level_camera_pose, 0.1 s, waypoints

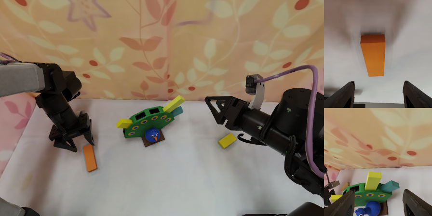R 140 364 237, -57 36 74, 73 63 26, 50. L -247 509 169, 20 90 -39, 93 -4 37, 50. Camera 574, 0 86 52, 100 0 0
R535591309443536574573563526050 L438627292520590461593496537050

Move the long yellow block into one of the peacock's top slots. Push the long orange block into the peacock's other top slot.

R520597312435526571562572531050 L438630288519587455592500539050
